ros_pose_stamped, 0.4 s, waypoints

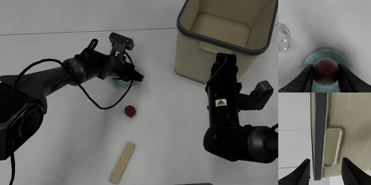R 378 -208 206, 97 -20 -16, -16 2 -99, 39. L 488 29 45, 50 -28 -82, -49 -87 0, 33. Camera 12 6 689, 52 -2 -86, -4 -100 0
right_pose: {position: {x: 0.3779, y: -0.2085, z: 0.2058}, orientation: {x: -0.486, y: 0.586, z: -0.505, w: 0.406}}
right_gripper: {position: 0.0389}
left_pose: {position: {x: 0.4876, y: 0.0287, z: 0.0451}, orientation: {x: 0.922, y: -0.241, z: 0.292, w: 0.076}}
left_gripper: {position: 0.0333}

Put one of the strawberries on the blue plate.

right_pose: {position: {x: 0.3780, y: -0.2083, z: 0.2059}, orientation: {x: -0.486, y: 0.587, z: -0.504, w: 0.407}}
right_gripper: {position: 0.0380}
left_pose: {position: {x: 0.4987, y: 0.0212, z: 0.0363}, orientation: {x: 0.913, y: -0.242, z: 0.318, w: 0.084}}
left_gripper: {position: 0.0291}
